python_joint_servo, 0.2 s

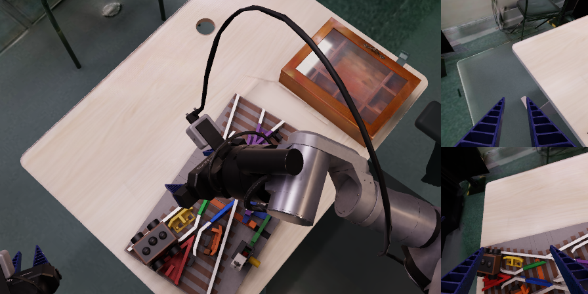R joints -21 -44 18 -125 -44 69 -58, 421 -126 187, 57 42 -70, 31 -90 -29, 102. L joints -61 69 -98 -119 -14 56 -23, 443 210 115, 81 -13 -58, -16 -99 0, 33. Camera 169 -56 1024, 29 -16 -94, -48 -88 0
right.servo_j([-0.372, -0.765, 0.313, -2.185, -0.772, 1.209, -1.008])
right.gripper.move(0.102)
left.servo_j([-1.059, 1.208, -1.706, -2.078, -0.247, 0.974, -0.406])
left.gripper.move(0.033)

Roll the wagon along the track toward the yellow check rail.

right.servo_j([-0.213, -0.819, 0.113, -2.205, -0.818, 1.134, -1.188])
right.gripper.move(0.103)
left.gripper.move(0.034)
